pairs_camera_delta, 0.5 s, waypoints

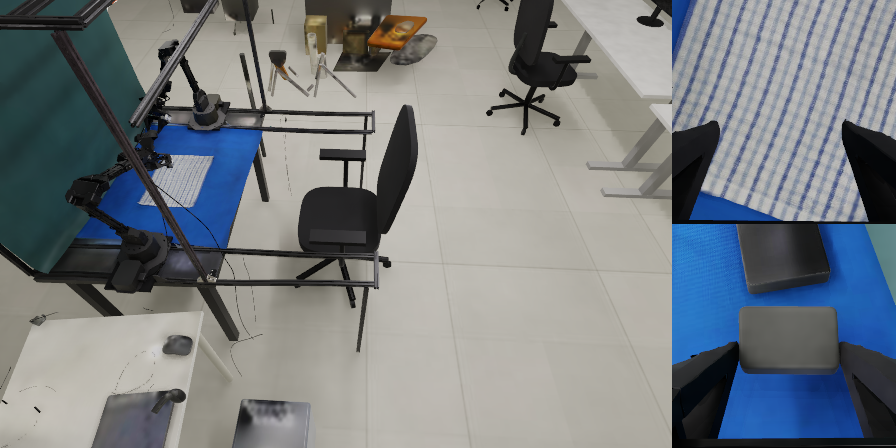R -1015 -524 2043, -18 98 -10, -98 -16 12, 53. L -803 -260 1672, -17 7 98, 95 -23 19, 66. Camera 1326, 0 -62 -78

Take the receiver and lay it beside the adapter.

R: position x=-5 y=+2 z=+23 rotation rx=-0.2 ry=+0.4 rz=-0.7 grip=-6 | L: position x=+0 y=+0 z=+0 grip=+1
